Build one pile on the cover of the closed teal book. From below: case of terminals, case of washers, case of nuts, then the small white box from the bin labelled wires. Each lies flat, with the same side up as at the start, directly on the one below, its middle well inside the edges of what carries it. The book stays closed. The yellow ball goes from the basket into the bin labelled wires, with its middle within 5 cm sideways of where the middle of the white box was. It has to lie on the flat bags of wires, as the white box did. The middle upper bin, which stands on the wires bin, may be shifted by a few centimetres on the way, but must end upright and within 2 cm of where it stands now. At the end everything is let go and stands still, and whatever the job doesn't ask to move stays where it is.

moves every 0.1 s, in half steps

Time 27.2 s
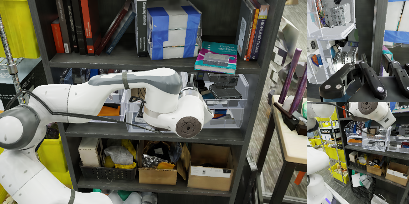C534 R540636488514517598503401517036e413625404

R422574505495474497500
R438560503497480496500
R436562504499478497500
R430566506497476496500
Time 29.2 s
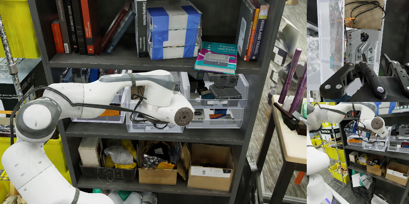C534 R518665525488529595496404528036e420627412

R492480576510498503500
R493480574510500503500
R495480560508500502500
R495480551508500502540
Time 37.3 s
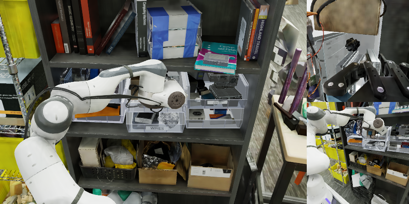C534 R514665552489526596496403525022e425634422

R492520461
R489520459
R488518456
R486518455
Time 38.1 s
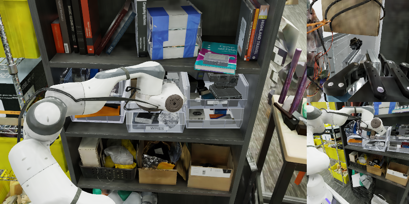C534 R514665546491527596497404526022e421633419

R490498484516492503490
R489490486521494503490
R490482488525494503490
R488474492527494504490
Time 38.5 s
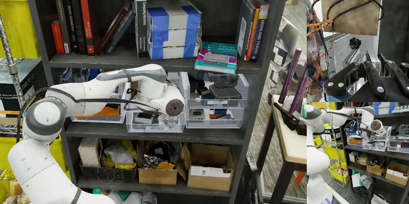C534 R514664544490522597498402522022e421632418

R489478495523494502490
R489484495519494502490
R491488496514494503490
R490490497513494502490
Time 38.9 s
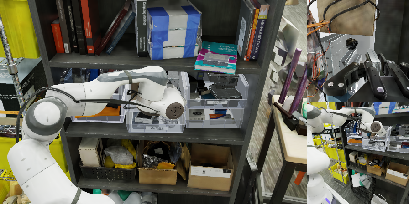C534 R514663544490518598498402518022e421631418

R490490497513494502490
R490492497513494502490
R493494497509494500490
R496494498507496499490
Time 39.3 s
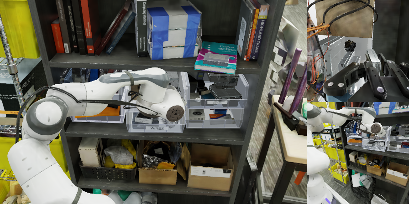C534 R512662544488514598499401514022e422630417

R498494499
hold
hold
hold
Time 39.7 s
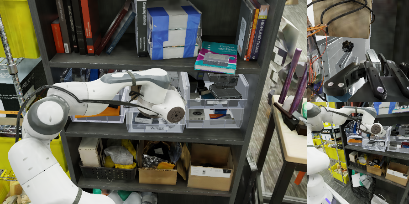C534 R512661543487512598499401512022e423629416

R502504501
R502504501
R502504501
R502504501
R502504501
R504504502
R504504502
R504504502
R504502502
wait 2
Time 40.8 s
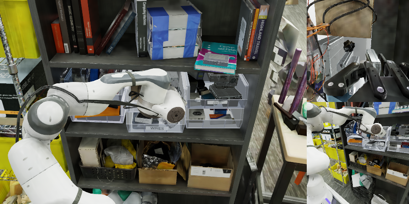C534 R513662543487512598498401512022e423629416

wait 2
R499496502
R499496502
R496490471505500503490
R495486442510500503490
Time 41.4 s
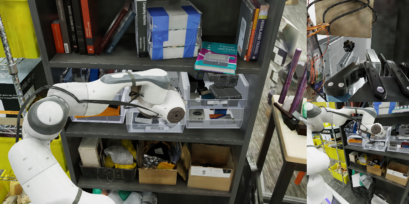C534 R513661543487512598498401511022e422629416

R494486435510500503490
R487490416508500502490
R482496405
R478498394
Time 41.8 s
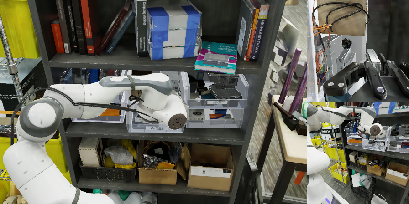C534 R513658533488508599499400508022e419628412

R478504407
R477508405
R476512402
R478510394
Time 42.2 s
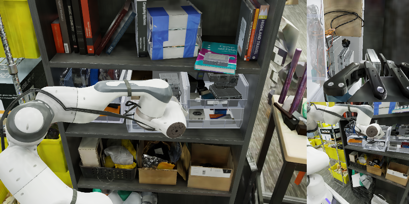C534 R512656521488506599499400506022e415625406

R480514408
R481516406
R478518403
R476516393
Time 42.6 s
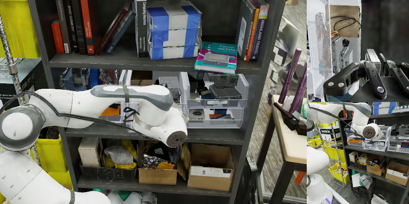C534 R511654508488505599499400505022e411624401

R477518409
R477518409
R477520405494500499490
R478518394493500501490
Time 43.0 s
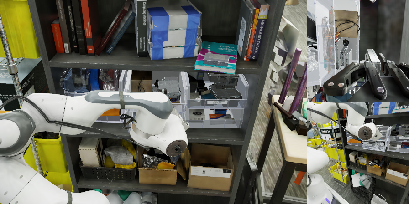C534 R510652496488505599498400504022e407625396

R479520410495500502490
R493496399494504504490
R507476390496510505490
R535442401496518505490
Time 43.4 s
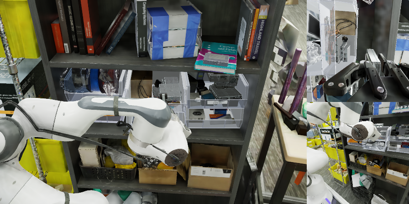C534 R512647483491504600497400504022e403627394

R553418419497524505490
R565406443499526506490
R582402460497530507490
R596400467495534506490
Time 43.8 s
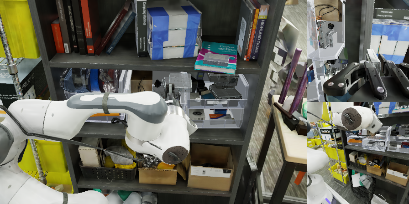C534 R520629474503500600497400500022e400629394

R603398470494534508490
R611396478496536509490
R617396488498536508490
R609424513497530507490
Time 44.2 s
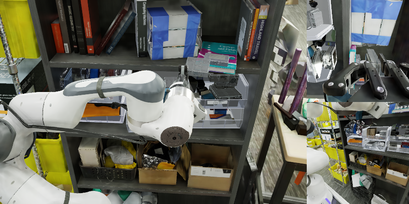C534 R533611472519498598496400499022e403629399

R602452538498522508490
R591478551497516510490
R584498565499512511490
R575508570502508510490
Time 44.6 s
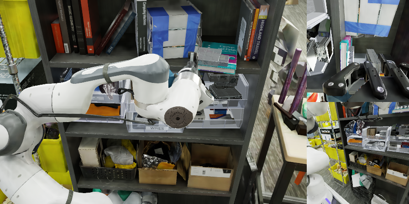C534 R542606480525500597496400501022e409628404

R565512567503506508490
R553510546503506508490
R549508537502506505490
R546506529502506505490
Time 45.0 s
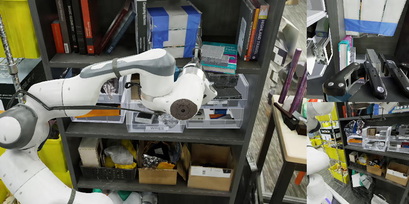C534 R546607489526501597498400501022e413626406

R544508528502506505490
R541508525502506505490
R539508521503506504490
R537508516503506504490
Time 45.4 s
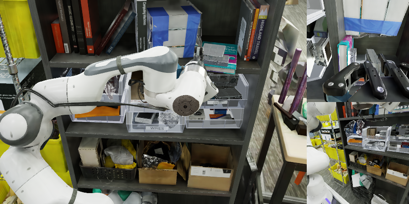C534 R548608494526501597498400502022e416626408

R536506513503504504490
R535506510503504504490
R535506510503506504490
R534506508503506504490
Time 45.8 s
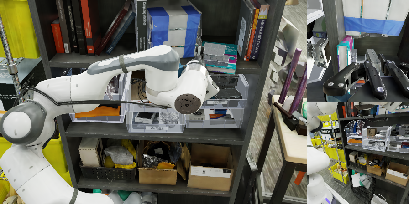C534 R549608497526501597499400501022e418626409

R530506503503506504490
R528504498
R528502493
R526502493
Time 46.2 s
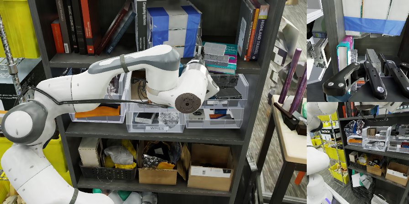C534 R549608498526501597499400501022e418625409

R526504493
R522504495
R515502496
R507502499
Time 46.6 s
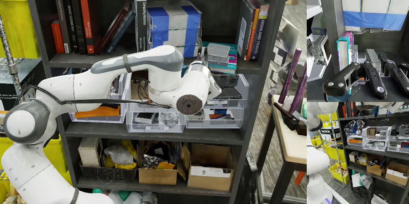C534 R553609497528500596501400500022e420624408

hold
hold
R495502502
R496502500
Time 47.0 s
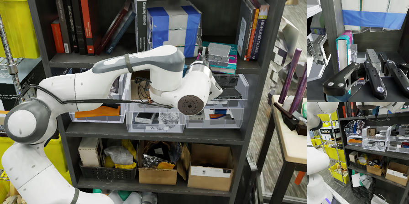C534 R553609497528500596501400500022e420623408

R496502500
R496502498
R496502498
R496502498
R496502498
R496502498
R496502498
R498502499
R499504497
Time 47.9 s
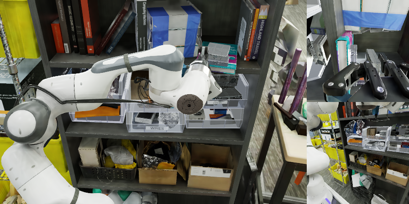C534 R553608497528500596500400500022e420623408

R499504497
R499504497
R499504497
R499502497
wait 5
R501504503498492499490
R504510506497486501490
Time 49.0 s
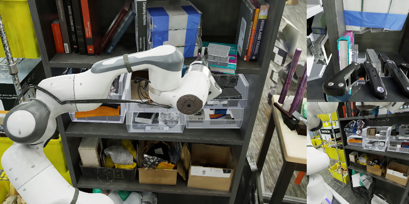C534 R553609497528501596500400501022e420623408

R506512510497478501490
R512512512497474501490
R518510513497472501490
R518506518498472499490
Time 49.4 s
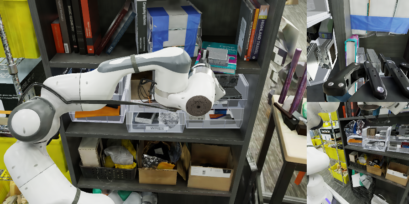C534 R553613497519505598502400505022e424621407

R515498519501476498490
R512496517504482497490
R508502515504486497490
R505502513502488496490
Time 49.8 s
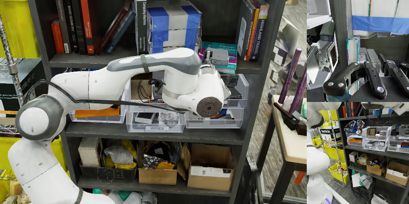C534 R554614498514505599502400504022e429618406

R503502512502490496490
R503500512502492496490
R503500512500492496490
R503500512502492496490
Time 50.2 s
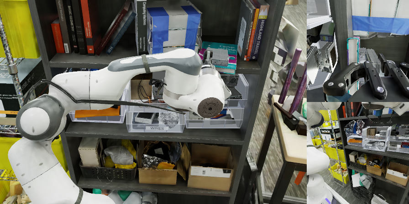C534 R554614498513504599502400504022e430618406

R503500512501492498516
R505500509501494498516
R505498504501496498516
R504496502501498498509
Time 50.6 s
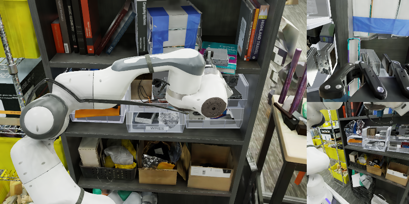C534 R554614500510504599501400504037e432617406

hold
hold
hold
hold
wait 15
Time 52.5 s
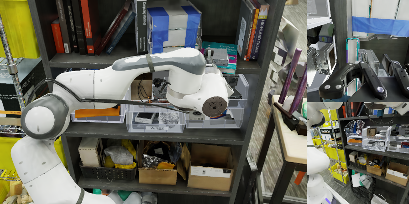C534 R554614500510504599500400504038e432617406

hold
R498502468
R494500439
R490500442
R468504438
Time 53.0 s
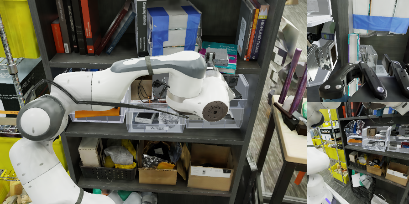C534 R555614493511504599500400504038e430617405

R449514440
R448516452
R441538469496496500500
R438558486489494499500
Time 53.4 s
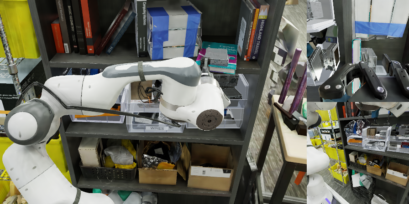C534 R549616487510505599501400505038e424618403

R432576494487492500500
R448560497489494499500
R452564499487494498500
R455570501486494497500
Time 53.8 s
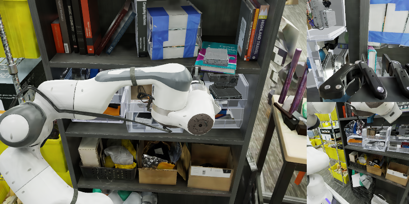C534 R542626487508512599502401511038e418621403

R453582501485492499500
R462566501487492498500
R462570506487492498500
R460576509485492499500
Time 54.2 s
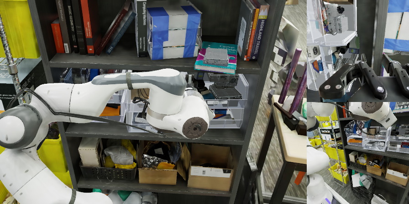C534 R536636487506519598501402519038e415623404

R455586511483490498500
R463568509487492500500
R461570512487492500500
R459574516485492499500
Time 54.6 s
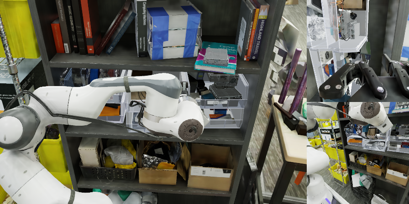C534 R532646489503525597501403525038e412625404

R455586520483490498500
R465568517487492498500
R474560536489494499500
R481554553489494499500
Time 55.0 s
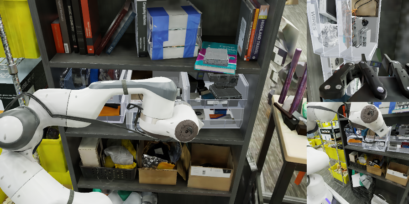C534 R526657492499533595501405533038e410628405

R485556573489494499500
R498538590493496497500
R512518604
R522502611
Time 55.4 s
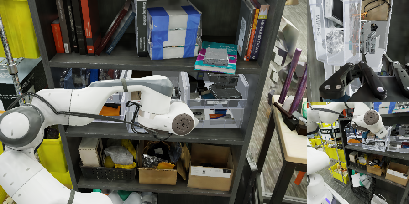C534 R524665503497538592498408538038e411629408

R524494587
R521488590505502503500
R518484595506502505500
R515484594506502505500
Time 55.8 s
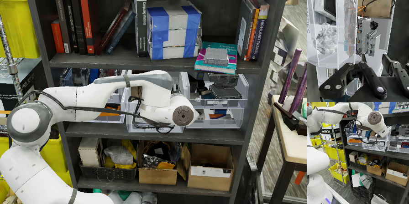C534 R525666514498539592496408539038e415631413

R512484604506500505500
R509482609506502505500
R510480594506502505500
R508482593506502505540
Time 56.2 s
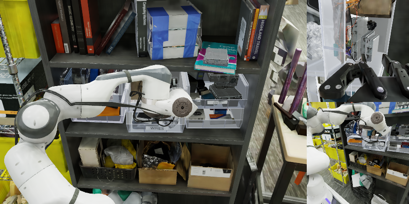C534 R525667526498539592496408539039e418633417

R507482586506502505540
R509484582506502505540
R508484566506502505538
R510490558506502505529
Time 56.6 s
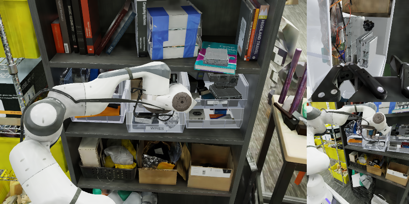C534 R525667534497538592497408538073e421634420

R509494551505502504519
R509498546505502504510
R509504536
R508508533
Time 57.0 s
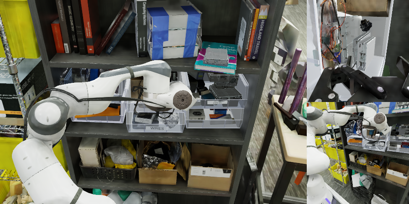C534 R525667538496537593498407537087e423635422

R507508532
R506510534
R507510537
R508510535
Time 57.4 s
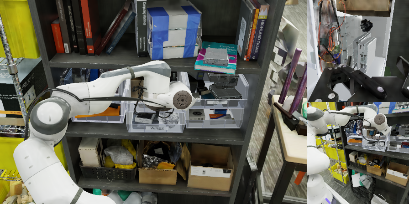C534 R525668540496537593498407537087e424635422

R508508530
R508504524
R508502520
R506502519
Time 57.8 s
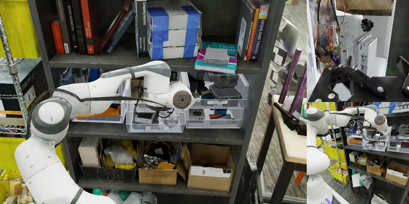C534 R526669542497537593498407537087e424636424

R506500516
R504498511
R501496507
R501494503
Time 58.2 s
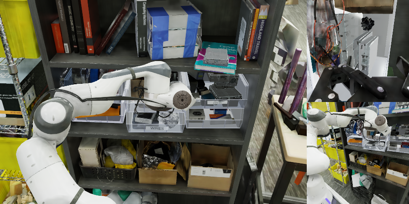C534 R526670544497537593499407537087e425638425

R499492502
R498492499
R498492499
R498494499
R498494499
R499494497
R499494497
R499496497
R499496497
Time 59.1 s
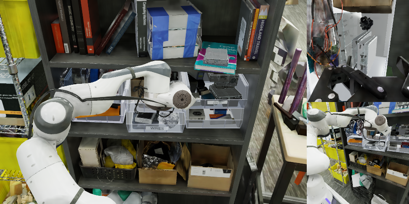C534 R526669544498536593499407536087e425638425

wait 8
R496502500
R496502500
R496502500
R496502498
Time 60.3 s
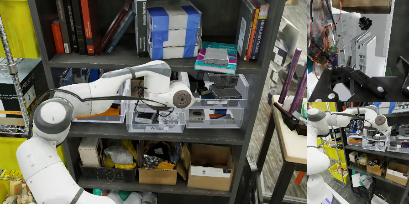C534 R526668544497536593499407536087e425637425

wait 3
R501506507
R502508514
R501508521
R503506526
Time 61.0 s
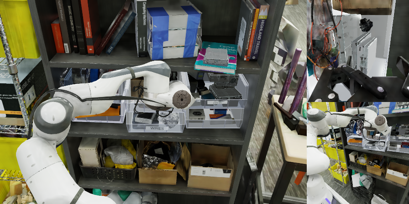C534 R525669544497536593499407536087e425637425

R506504525
R511502528
R515502529
R516502526
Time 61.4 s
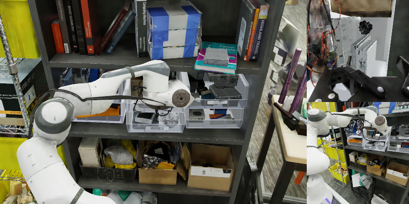C534 R524669546495536593499407536087e425638425

R517502528
R516502530
R516504528
R517504524
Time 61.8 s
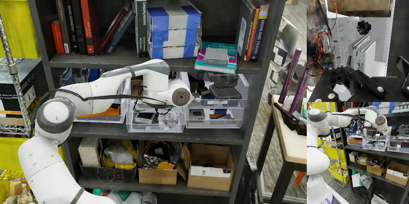C534 R524669548495536593500407536087e426638426

R518504518
R519504516
R517506515
R517506515
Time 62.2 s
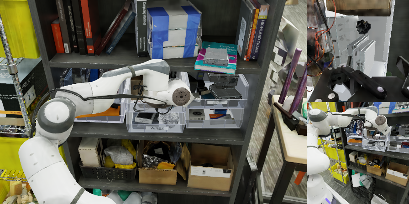C534 R525669549496536593500407536087e427638426

R514506513
R511506510
R506504505
R503502504
